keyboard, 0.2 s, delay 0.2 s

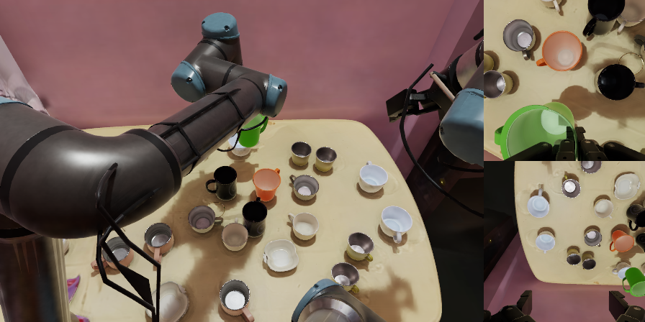R 315 443 473, -4 88 48, -100 0 -7, 88. L -11 689 691, 11 99 5, -89 12 -44, 5. Camera 880, 0 77 64, 100 0 0

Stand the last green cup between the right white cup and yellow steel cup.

L> d8 f38 w4 x5
